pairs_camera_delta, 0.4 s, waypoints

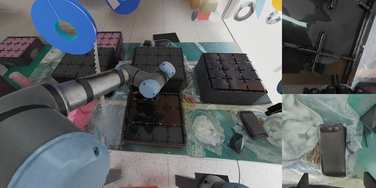R 673 98 589, 5 53 84, -100 9 0, 87. L -25 35 757, -47 48 74, -86 -5 -51, 1. Camera 764, -5 -54 -84

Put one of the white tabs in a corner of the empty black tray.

R: position x=+0 y=+0 z=+0 grip=+1 | L: rotation rx=+0.0 ry=-0.1 rz=+0.0 grip=+25
